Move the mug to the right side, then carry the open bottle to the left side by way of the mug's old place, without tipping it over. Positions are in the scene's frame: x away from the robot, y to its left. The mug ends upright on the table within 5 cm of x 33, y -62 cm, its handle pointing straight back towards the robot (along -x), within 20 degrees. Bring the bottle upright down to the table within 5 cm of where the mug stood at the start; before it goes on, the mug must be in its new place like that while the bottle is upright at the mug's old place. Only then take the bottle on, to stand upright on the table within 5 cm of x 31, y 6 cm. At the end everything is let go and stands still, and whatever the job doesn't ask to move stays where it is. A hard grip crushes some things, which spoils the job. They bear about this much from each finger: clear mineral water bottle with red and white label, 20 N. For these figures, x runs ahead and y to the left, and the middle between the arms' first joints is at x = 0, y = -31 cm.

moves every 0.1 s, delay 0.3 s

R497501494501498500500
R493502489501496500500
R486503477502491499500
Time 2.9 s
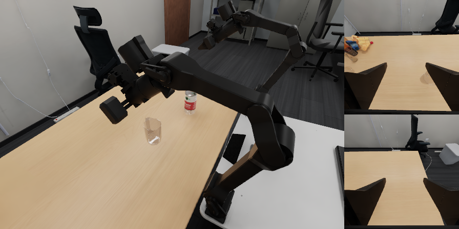C539 R540581497435562544555498584086 L458585366434565539551500586087

R481503468504488499500
R474506455505484499500
R470508448506481498500
R467510442506479497490
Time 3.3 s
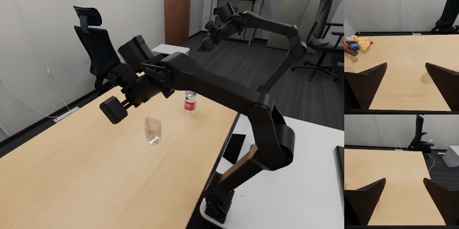C539 R535583489431562538545495589086 L458585366434565539551500586086

R466512441507478496490
R466514439507478496485
R467516440507478495490
R469520440506477495482
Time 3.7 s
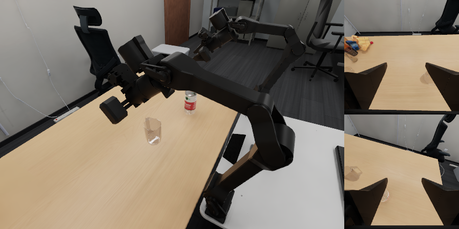C539 R522588466425562522518486597073 L458585366434565539551500586086

R470522441506477494493
R471526442507477493483
R472529442507478493500
R475531443506478492492
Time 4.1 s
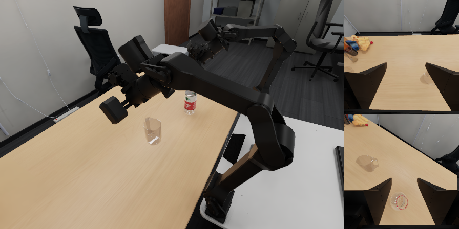C539 R509596443426567504485478596043 L458585366434565539551500586086

R476532443506478491500
R477533446506478491500
R479533447506479491500
R483529456505483492500
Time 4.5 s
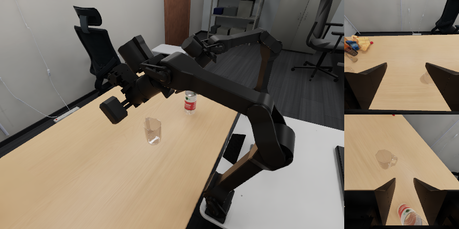C539 R499609420436576488453474585036 L458585366434565539551500586086

R485523464504486493500
R489516475502490495500
R493509483501494497500
R497504492501497499500
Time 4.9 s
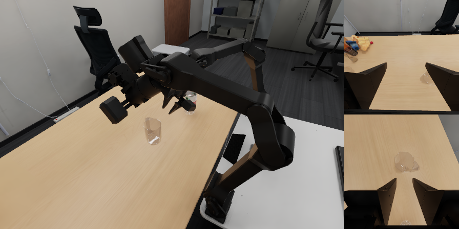C539 R492621404449584480433475570036 L458585366434565539551500586086

R498500497
hold
R499498501
hold
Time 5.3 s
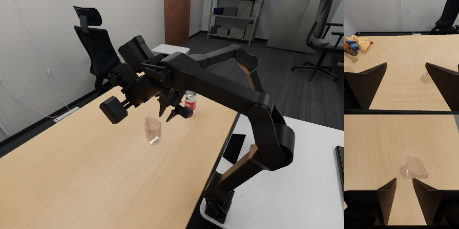C539 R490625398454586478426477563036 L458585366434565539551500586086

hold
R499497500
hold
hold
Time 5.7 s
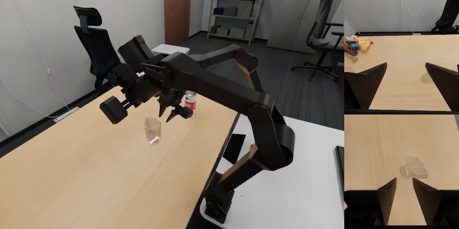C539 R490625398454586478426477564036 L458585366434565539551500586086

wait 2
R497502495
R495504489
R489512483498501500500
R486518479496501501500
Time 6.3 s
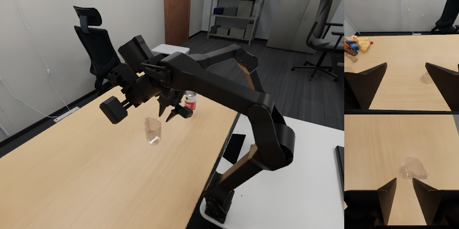C539 R489625397454586478426477563036 L458585366434565539551500586086

R485520484497500501500
R488519490
R490516494499500500490
R491514496499501500490
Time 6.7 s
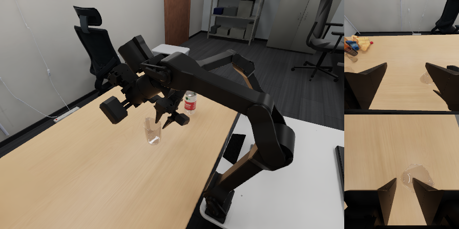C539 R485630391453585476427478565036 L458585366434565539551500586086

R495508497500500500469
R498503498500500500479
R499500499500500500487
R499500499500500500495
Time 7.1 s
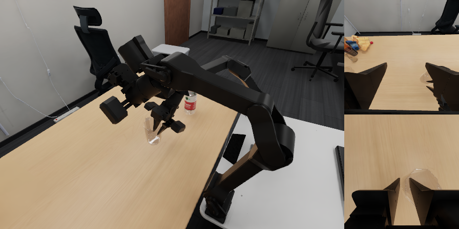C539 R482637389453585475427479565013 L458585366434565539551500586086

R499500500500500500495
R500500500500500500495
hold
hold
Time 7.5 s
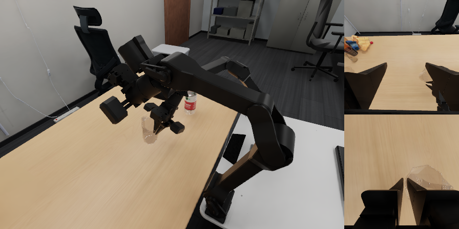C539 R481637389453585475427479565006 L458585366434565539551500586086

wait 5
R499493503500501500495
R499487505500503501495
R499480518499510501495
R498477531499516501495
R498476547498525501495
R497476558497531502495
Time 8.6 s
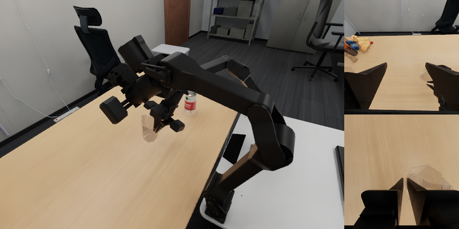C539 R481634390452585476429479567006 L458585366434565539551500586086

R499481563497535502495
R501482566497535501495
R505484566495536500495
R507485565494537500495
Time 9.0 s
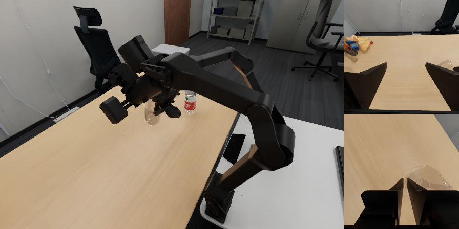C539 R480625409445583493457479588006 L458585366434565539551500586086

R510488566494538500495
R514490566494538499495
R520495564493539499495
R525496563492540499495
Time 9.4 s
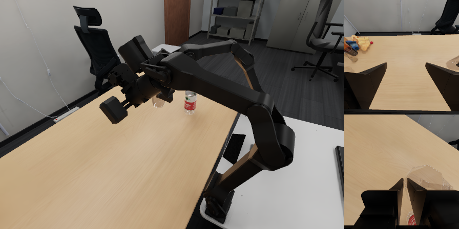C539 R483617439448583520513485598006 L458585366434565539551500586086

R531503559492541499495
R536504557492541499495
R541510552492540498495
R545512548492539498495
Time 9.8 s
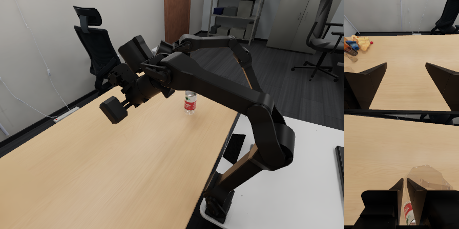C539 R493616464465586537563492577006 L458585366434565539551500586086

R549517542493539499495
R551519540494538499495
R553522535495536500495
R553524532497535500495
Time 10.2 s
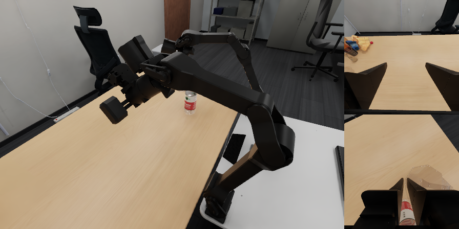C539 R508619481487590541592496539006 L458585366434565539551500586086

R547524525498530500495
R539525519499525500495
R526521512499515500495
R517518508500509500495
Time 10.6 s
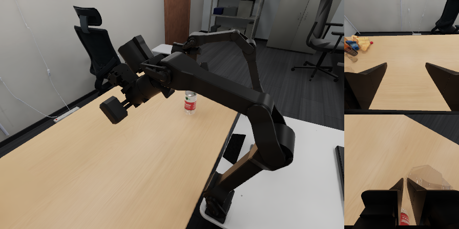C539 R532628496509592538599496485006 L458585366434565539551500586086

R508514503500505500495
R504511501
R501506500
R501503500
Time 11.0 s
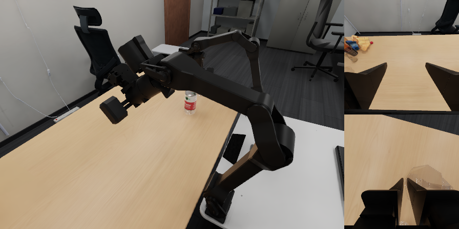C539 R539635499515592536595496470006 L458585366434565539551500586086

hold
hold
hold
hold
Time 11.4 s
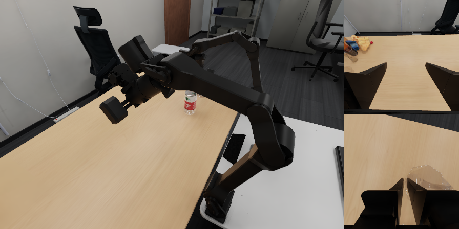C539 R540637499515592536595497469006 L458585366434565539551500586086

hold
R500500500500501499514 L504503506500502501500
R500500500500500499512 L507505512501505501500
R500500500500500500532 L514510526502510502500
R500499500500500500517 L519512535503512504500
R499492498500500500510 L527518549504517505500
R499487496 L530520557505519506500
R498478493498500502500 L535523560505520505500
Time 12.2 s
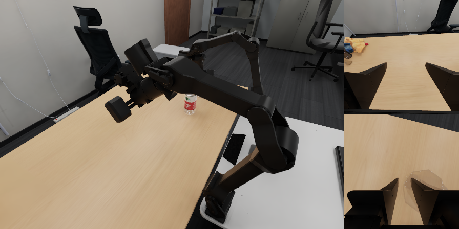C539 R540637499516592535595496469040 L464588375438562547560500580086

R498472490496500502500 L537522560505520505500
R500467491495500502500 L542523558505520504500
R503465491495501502500 L546523555506519504500
R504472494497501501500 L551523547507519504500
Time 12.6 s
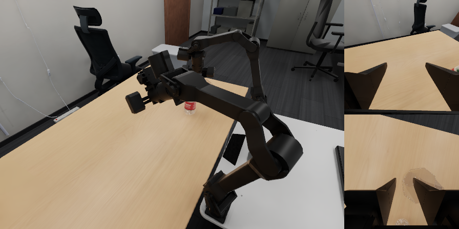C539 R540631497515593534595496469038 L475596395447555565577500563086

R503480497 L556525542506519503500
R502492499 L559527532506518502500
R500497500 L563527526506518502500
L554526518505515501500
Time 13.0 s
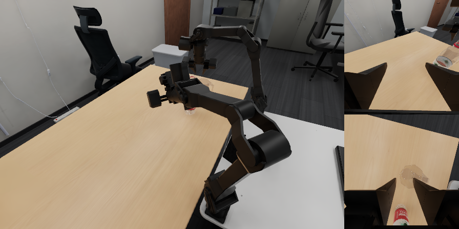C539 R540620495513595528595496469038 L494605415464546581591500540086

L545523515504513501500
L528517511503508500500
L518514508502505500500
L507506504
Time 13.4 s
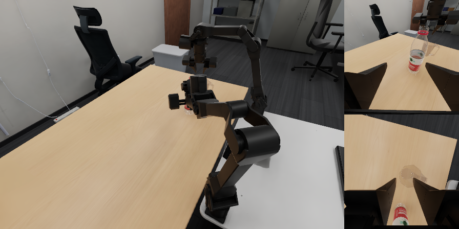C539 R541619494514595528595496469038 L517616425483539590598500518086

L502502501
hold
hold
hold
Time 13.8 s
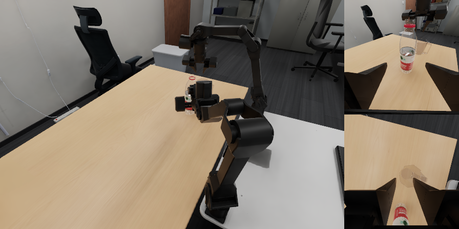C539 R541618494514595528595496469038 L524620428489537592599500512086

hold
L501502505
L503504510
L505510520500501500500
L507513528500502500500
L504513536
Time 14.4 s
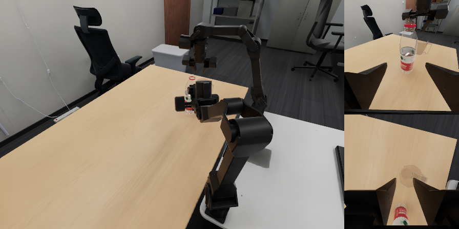C539 R541618494514595528595496468038 L524621430489537592599500512086

L501513539500502500500
L499512534
L498509528
L498507521500500500495
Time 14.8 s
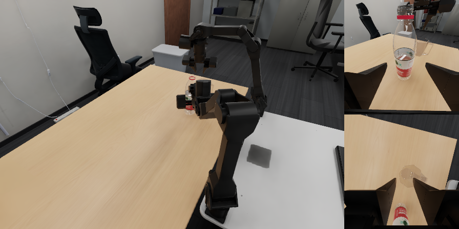C539 R541618494514595528595496468038 L525627443491537592600500510086

L499505516500500500495
L500503508500500500494
L500500503500500500494
L500500501500500500494
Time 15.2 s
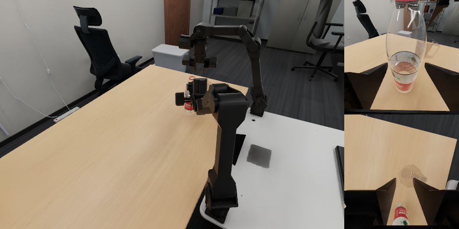C539 R541618494514595528595496468038 L525630451491537592600500509081

L500501501500500500494
L500500501500500500494
L500500501500500500494
L501500501500501500494
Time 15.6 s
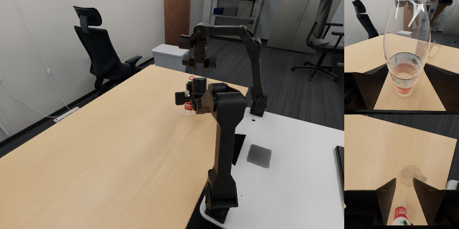C539 R541618494514595528595496468038 L525630453491537592600500509070

hold
hold
hold
hold
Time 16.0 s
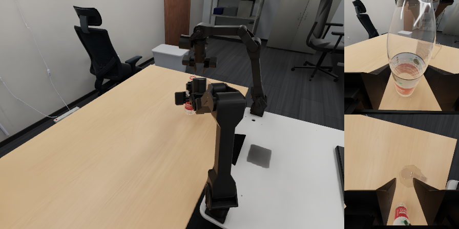C539 R541618494514595528595496468038 L525630453491537592600500509062

L500500501500500500495
L501502500500500500495
L500500501500500500495
L499500501500500500507
hold
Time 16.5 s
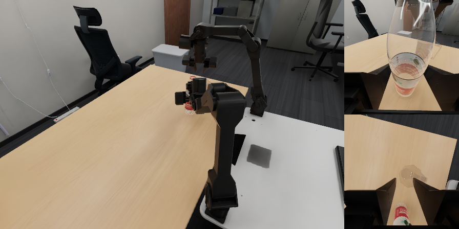C539 R541618494514595528595496468038 L525630453492537592600500509062

hold
hold
hold
hold
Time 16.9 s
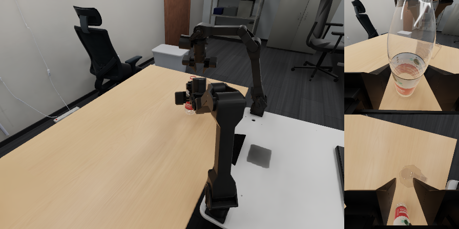C539 R541618494514595528595496468038 L525630453492537593600500509061

L500494500
L499486500
L493480492500497500500
L486475485501495500500
L474478473501491500500
L465486463501489500500
L460493456501487500500
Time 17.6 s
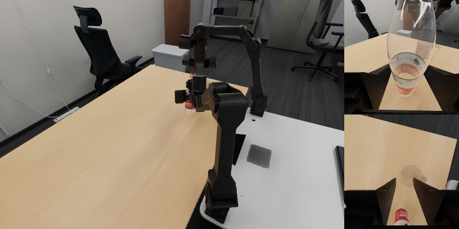C539 R541618494514595528595496468038 L523626451491539592599500510061

L459498454500486500500
L458498455500486500500
L458499455501486500500
L457499454501486501500
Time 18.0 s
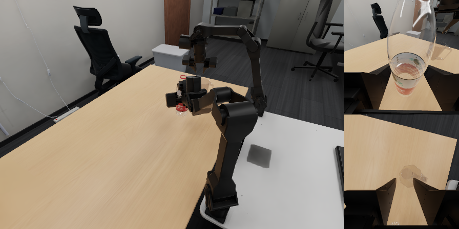C539 R541618494514595528595496468038 L509622436476538589597500526061

L458500454501486501500
L458500454501486500500
L459503454500487500500
L466509462500489500500
